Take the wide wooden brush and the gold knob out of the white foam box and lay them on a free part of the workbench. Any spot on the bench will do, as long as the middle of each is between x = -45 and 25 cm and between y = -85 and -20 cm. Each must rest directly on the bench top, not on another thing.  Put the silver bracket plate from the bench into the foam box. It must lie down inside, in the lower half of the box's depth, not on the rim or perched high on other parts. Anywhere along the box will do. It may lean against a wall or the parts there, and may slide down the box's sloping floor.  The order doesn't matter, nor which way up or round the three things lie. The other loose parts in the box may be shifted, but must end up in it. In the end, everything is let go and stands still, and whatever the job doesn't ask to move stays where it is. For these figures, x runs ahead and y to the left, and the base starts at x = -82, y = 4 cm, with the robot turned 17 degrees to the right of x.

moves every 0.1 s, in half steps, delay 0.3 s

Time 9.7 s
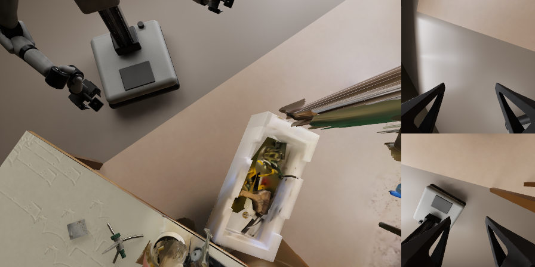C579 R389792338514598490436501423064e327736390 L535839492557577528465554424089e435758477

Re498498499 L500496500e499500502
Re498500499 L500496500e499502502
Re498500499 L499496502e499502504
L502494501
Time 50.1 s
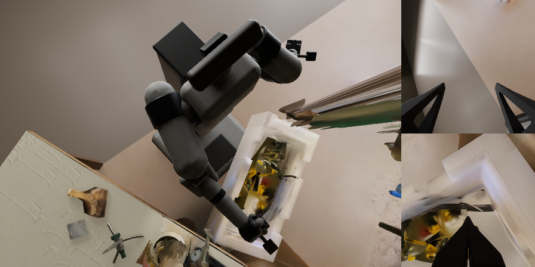C579 R564816207529595491425516436000e498739263 L621836418540577549500554416089e546743361

R518528495504518487500
R517524502505512491500
R506510500503506497500
R504498496
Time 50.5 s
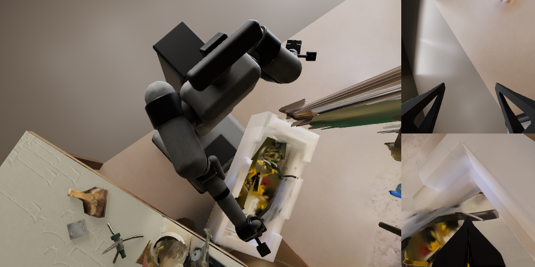C579 R565825205533594488416523451000e505738265 L621836418540577549500554416089e546743361

R504496498
R503496500
R503496500
hold
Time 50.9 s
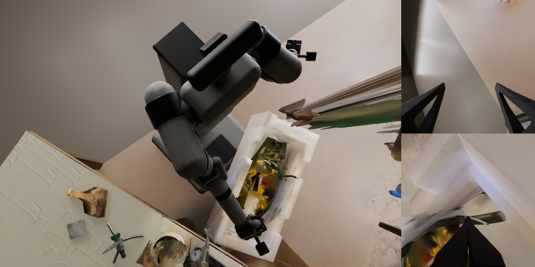C579 R565828206534593489415526454000e507737265 L621836418540577549500554416089e546743361

hold
R501498501501500499540
R501498501501500499540
R501498501500500500540
R500498500500500500532
R500500500500500500518
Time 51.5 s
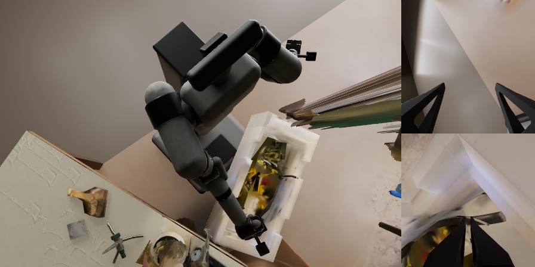C579 R566828205535593489415526454018e507737265 L621836418540577549500554416089e546743361

R500500500500500500508
hold
hold
hold
